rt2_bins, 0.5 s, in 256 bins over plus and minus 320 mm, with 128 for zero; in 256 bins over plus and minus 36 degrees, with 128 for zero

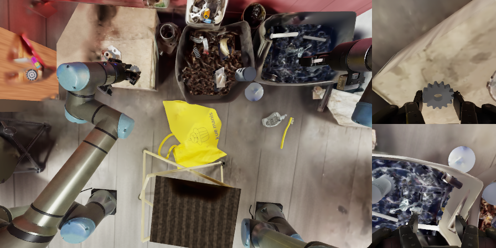R 770 -393 278, 24 6 -97, -26 97 0, 58. L 719 280 141, 30 -22 -93, 58 82 0, 48. Camera 563 20 862, -10 1 -100, 7 -100 -2

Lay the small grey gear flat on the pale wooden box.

0 128 128 128 128 128 128 85 128 128 130 129 129 128 68
